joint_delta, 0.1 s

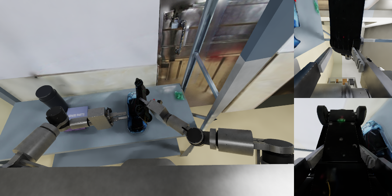R joints 127 -88 -3 62 -64 -28 8, 459 16 217, 69 68 -25, 3 -37 -93, 61. L joints -97 -91 105 -66 -99 68 19, 393 115 206, 15 -99 1, 1 2 100, 38. Torso joints 10. Base. Camera 83 1 826, 55 0 -83, -1 -100 -1

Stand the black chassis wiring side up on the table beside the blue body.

R520512472562693456287459 L500500500500500501500498 B500500500
